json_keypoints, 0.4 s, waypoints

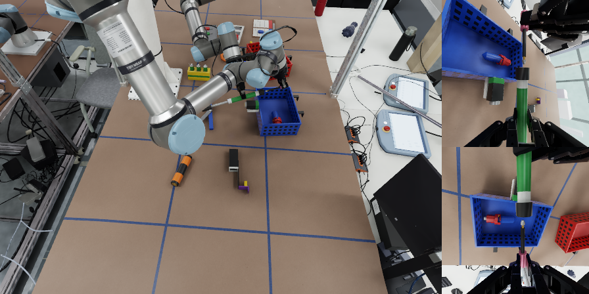R 650 -194 208, 35 28 -89, -29 94 18, 15. L 474 -237 168, 32 -69 -65, 6 -67 74, 22. Camera 416 -1124 1014, -3 58 -82, 100 6 1
{"right": {"points": [608.3, -227.2, 315.3, 655.7, -210.2, 204.9, 645.3, -176.9, 211.3]}, "left": {"points": [435.5, -154.7, 246.2, 474.9, -251.4, 183.4, 472.2, -222.9, 152.1]}}

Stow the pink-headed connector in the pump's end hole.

{"right": {"points": [592.6, -229.8, 310.4, 636.9, -205.8, 201.1, 631.1, -186.9, 204.7]}, "left": {"points": [435.6, -154.7, 246.2, 474.2, -243.8, 175.1, 472.9, -230.4, 160.3]}}
